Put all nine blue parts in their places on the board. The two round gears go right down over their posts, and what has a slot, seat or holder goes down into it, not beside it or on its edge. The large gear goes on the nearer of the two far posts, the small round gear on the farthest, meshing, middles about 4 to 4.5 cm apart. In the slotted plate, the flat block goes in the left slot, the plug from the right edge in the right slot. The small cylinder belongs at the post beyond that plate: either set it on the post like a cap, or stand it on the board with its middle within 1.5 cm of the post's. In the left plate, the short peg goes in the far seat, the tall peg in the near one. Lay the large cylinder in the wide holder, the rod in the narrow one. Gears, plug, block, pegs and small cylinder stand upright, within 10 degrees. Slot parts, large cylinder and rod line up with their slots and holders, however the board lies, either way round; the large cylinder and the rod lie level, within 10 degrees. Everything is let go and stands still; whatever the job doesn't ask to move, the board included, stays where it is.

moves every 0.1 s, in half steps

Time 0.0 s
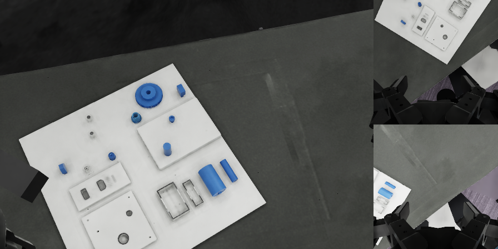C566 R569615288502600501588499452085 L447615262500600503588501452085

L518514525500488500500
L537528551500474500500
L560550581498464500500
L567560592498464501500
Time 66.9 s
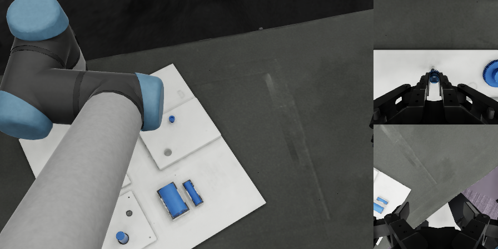C566 R569615288502600501588499452085 L445678337500600500587501549014

L493506502
L500500502
hold
L500502502
L500506502
L500508502
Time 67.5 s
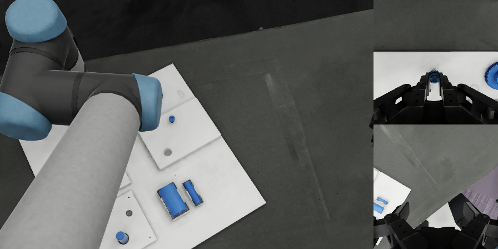C566 R569615288502600501588499452085 L444679337500600500587500549014

L498510501
L498508500
L498508500
L500504498
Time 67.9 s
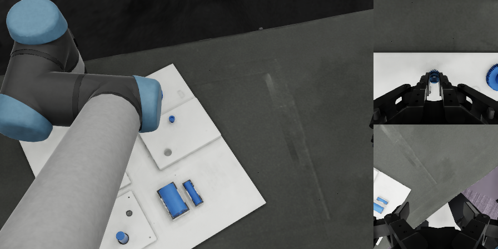C566 R569615288502600501588499452085 L444680337500600500587500549014

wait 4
L500502500
L500502502
L500504502
hold
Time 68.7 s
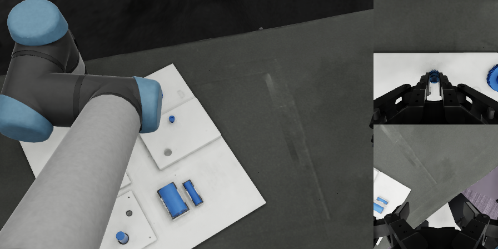C566 R569615288502600501588499452085 L444681337500600500587500549014

L500506500
L500508500
L500512500
L500512500
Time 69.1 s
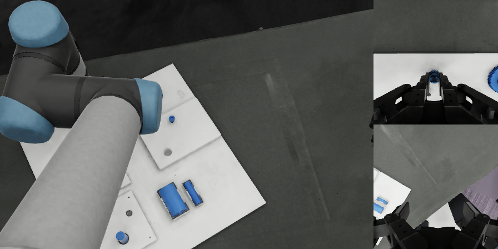C566 R569615288502600501588499452085 L444682338500600500587500549014

L500514500
L500514500
L500514502
L500510502
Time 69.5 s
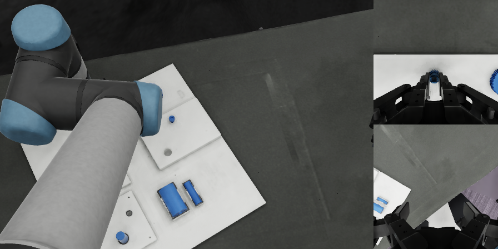C566 R569615288502600501588499452085 L444684338500600500587500549014

L500506502
hold
hold
hold
L500500502500500500514
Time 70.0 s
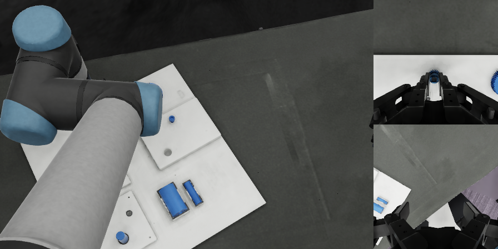C566 R569615288502600501588499452085 L444685338500600500587500549014

L500500500500500500509
L500492500500500500509
L500486500
L500476500
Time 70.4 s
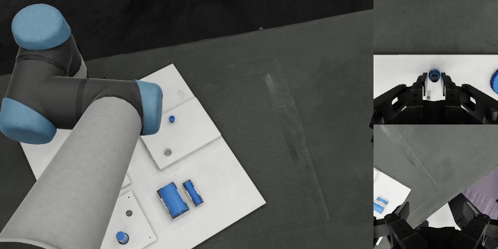C566 R569615288502600501588499452085 L444684338500600499587501549023

L500472500
L522464512502500500522
L546462522502500500522
L583468538502500500521
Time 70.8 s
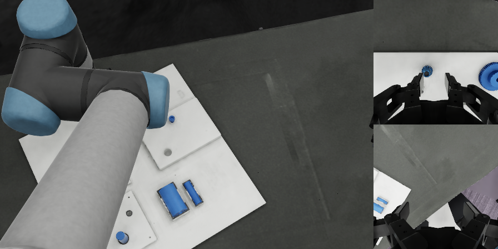C566 R569615288502600501588499452085 L449679340500600500587500549040

L602480545500500500510
L611492549
L605498548
L587506539
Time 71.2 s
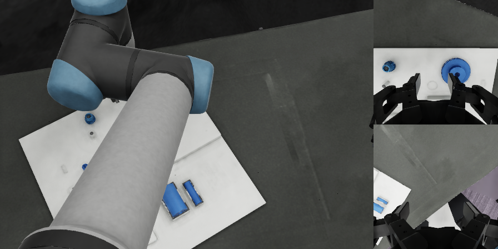C566 R569615288502600501588499452085 L468677348500600500587500549045

L575512531
L547518518
L530520512
L512512503
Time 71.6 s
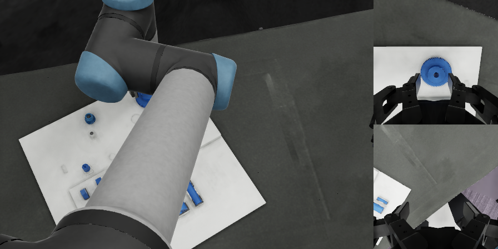C566 R569615288502600501588499452085 L475680352500600500587500549045

L508504502
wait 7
L500510500
L500520500
L500526500
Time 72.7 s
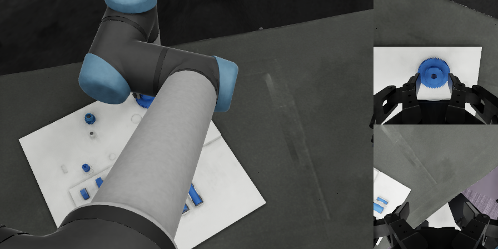C566 R569615288502600501588499452085 L476682352500600500587500549045

L500526498
L499520498
L499514498
L499508498
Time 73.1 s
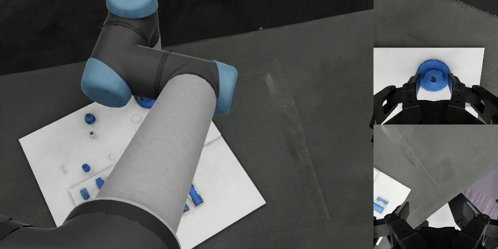C566 R569615288502600501588499452085 L476685352500600500587500549045

L499506498
L499504498
hold
L499502498500500500460
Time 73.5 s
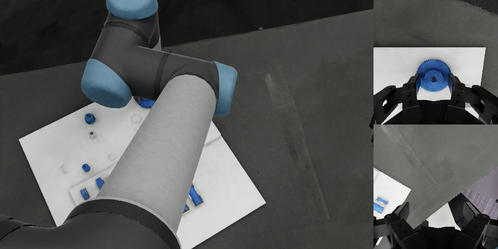C566 R569615288502600501588499452085 L476685352500600500587500549045

L500500500500500500460
L500500500500500500460
L500498500500500500469
L500500500500500500469
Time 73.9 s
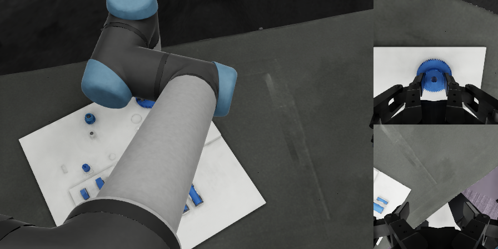C566 R569615288502600501588499452085 L476685352500600500587500549031

L500498500500500500469
hold
L500492500
L500486500
L485462488
L471442478
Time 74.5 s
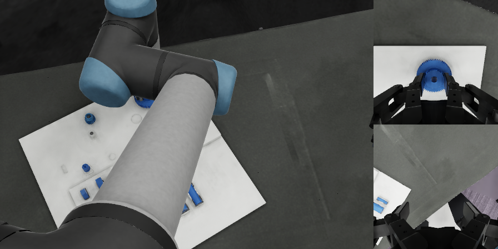C566 R569615288502600501588499452085 L475682351499600499587501549031

L435442448
L411458428
L394480413
L398490416
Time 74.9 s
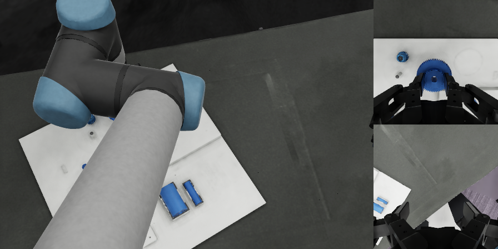C566 R569615288502600501588499452085 L460676338500600499587501549031

L413504428
L429508440
L456512464
L471514478
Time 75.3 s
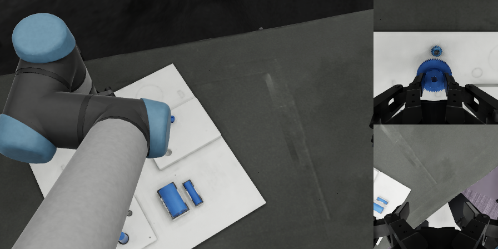C566 R569615288502600501588499452085 L448678328500600499587501549031

L487510493
L495504497
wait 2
L498502500500502500490
L498506500500504500490
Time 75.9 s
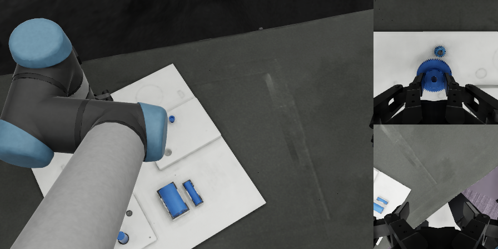C566 R569615288502600501588499452085 L447680327500600500587500549031

L500508500
L500510500
L500508500
L500508498
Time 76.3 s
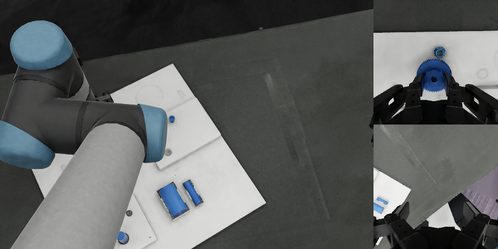C566 R569615288502600501588499452085 L447681328500600500588500548031

L500508498
L500512498
L500512500
L500512500
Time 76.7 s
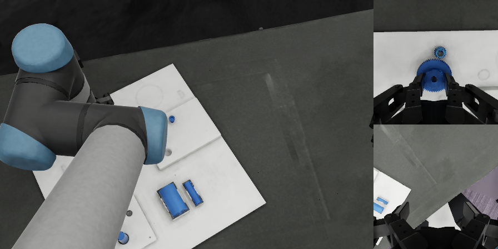C566 R569615288502600501588499452085 L447682327500600500588500548031

L500510500
L500510500
L500510498
L500510498
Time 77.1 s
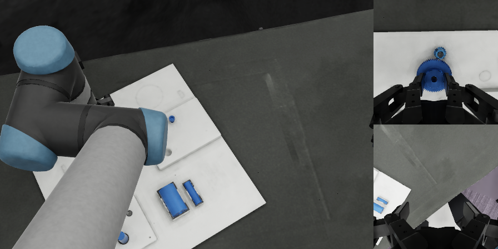C566 R569615288502600501588499452085 L447683327500600500588500548031

L500512498
L500512500
L500510500
L500504500
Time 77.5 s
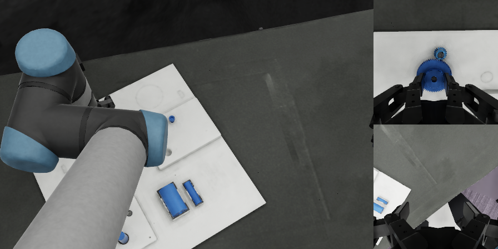C566 R569615288502600501588499452085 L447685327500600500588500548031

hold
hold
L500502500500500500514
L500502500500500500510
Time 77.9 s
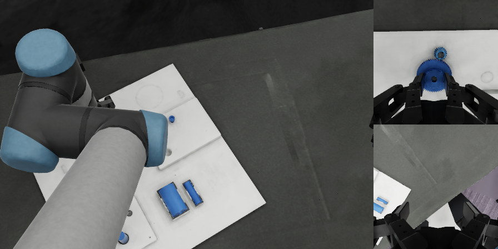C566 R569615288502600501588499452085 L447685327500600500588500548033

L500492500500500500510
L500484500500500500506
L500474500
L500468502
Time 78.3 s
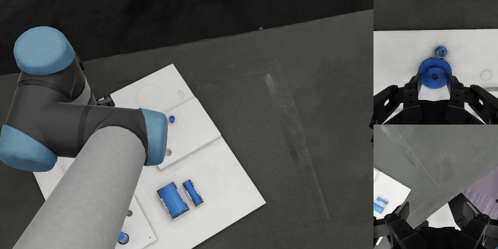C566 R569615288502600501588499452085 L447683327500600499588501548041

L527454507502500500483
L554444514502500499484
L602454522502500499484
L627468528
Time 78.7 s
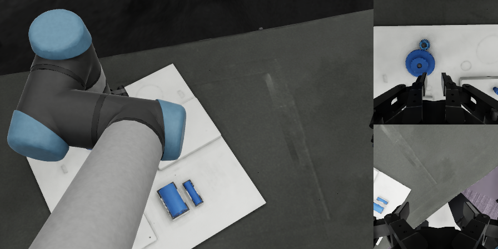C566 R569615288502600501588499452085 L458676329500600500588500548024

L647486529500498500500
L643492528
L624504525
L604508520
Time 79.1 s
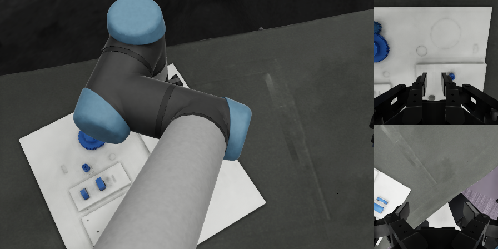C566 R569615288502600501588499452085 L482675334500600499587501549024

L566516515
L543518509502498500500
L517512506
L509504504
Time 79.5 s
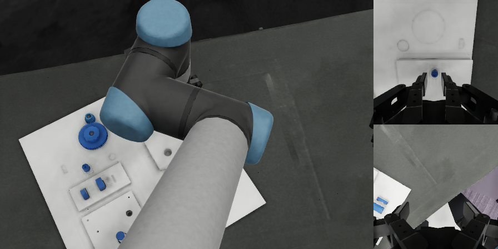C566 R569615288502600501588499452085 L489678335500600500587500549024

hold
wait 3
L500510500
L500522500
L498530500
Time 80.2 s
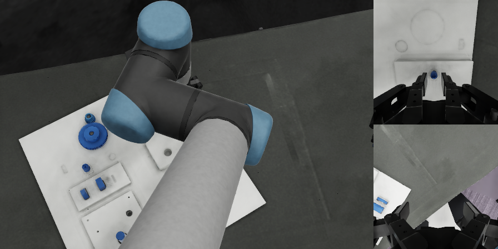C566 R569615288502600501588499452085 L490680335500600500587500549024

L498528500
L498520500
L499514498
L499506498
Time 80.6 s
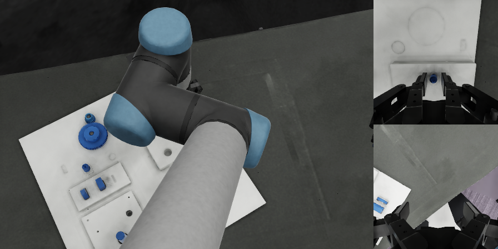C566 R569615288502600501588499452085 L490683335500600500587500549024

L499502498
hold
hold
L498500500500500500476
L498500500500500500476
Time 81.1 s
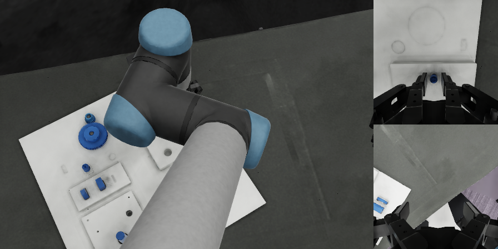C566 R569615288502600501588499452085 L490684335500600500587500549018

L498500500500500500476
L498500500500500500489
L498500500500500500488
L498500500500500500488
L500488500
L500474500
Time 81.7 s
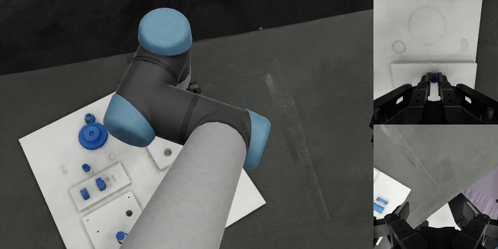C566 R569615288502600501588499452085 L489683335500600500587500549011

L500458500
L500452500
L489460472
L476472442
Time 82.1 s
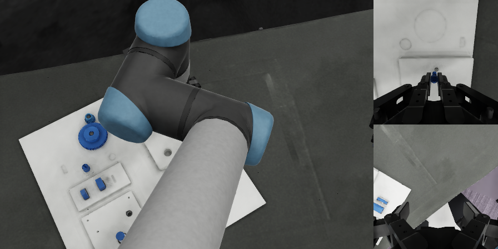C566 R569615288502600501588499452085 L488677332499600500587501549011

L458484405
L452488389
L445492375
L446494371
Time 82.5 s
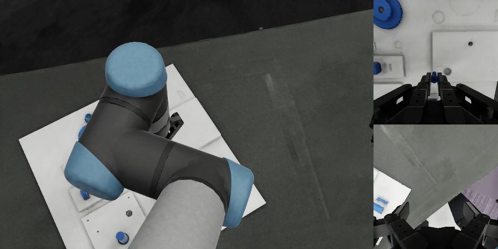C566 R569615288502600501588499452085 L479675311499600500587501549011

L447496377
L450500382
L458506405
L465510421
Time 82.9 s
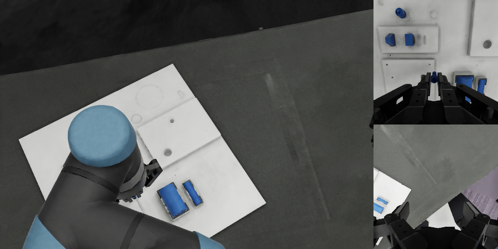C566 R569615288502600501588499452085 L471676291500600500587501549011

L479514453
L487518472
L498512491
L499504498
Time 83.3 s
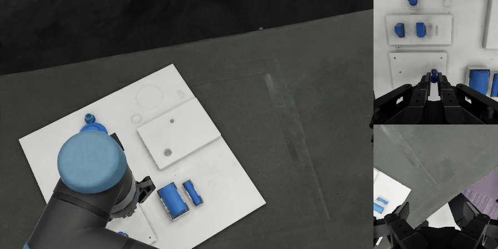C566 R569615288502600501588499452085 L468679286500600500587500549011

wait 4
L502502500
L502506499
L500508498
L500508498
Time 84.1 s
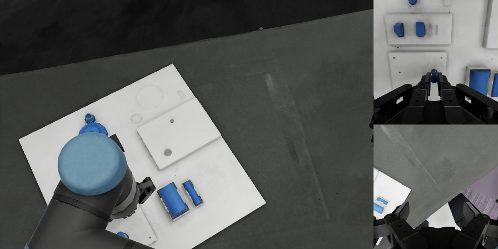C566 R569615288502600501588499452085 L468680285500600500587500549011

L500508498
L500510498
L500508498
L500504500
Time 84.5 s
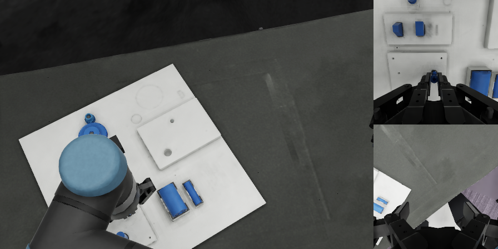C566 R569615288502600501588499452085 L468681285500600501587500549011

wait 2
L500504500
L500506500
L500508500
L500508500
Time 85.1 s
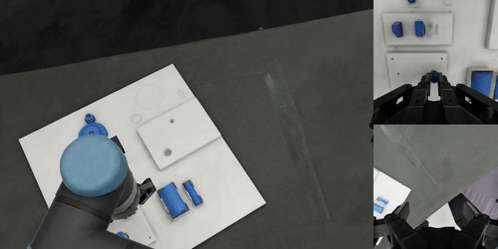C566 R569615288502600501588499452085 L468682285500600500587500549011

L500510500
L500512498
L500510498
L500504498
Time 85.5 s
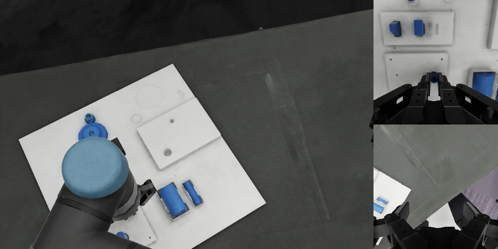C566 R569615288502600501588499452085 L468683285500600500587500549011

hold
hold
hold
L500500500500500500514
L500500500500500500511
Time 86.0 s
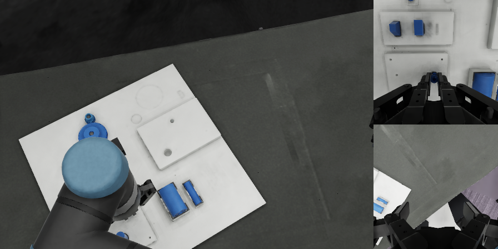C566 R569615288502600501588499452085 L468683285500600500587500549015

L500492500500500500511
L500482500
L500472500
L501466502
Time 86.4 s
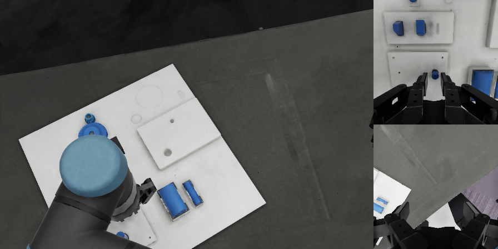C566 R569615288502600501588499452085 L468681285500600500587501549023

L501442504500500500540
L501418504500500500540
L500384506502500499540
L498366508502500499540
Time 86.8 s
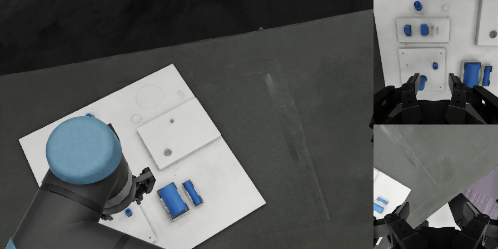C566 R569615288502600501588499452085 L468666285499600500587501549053

L495350511502500499538
L493350513500500500525
L484358521500500500513
L478368529
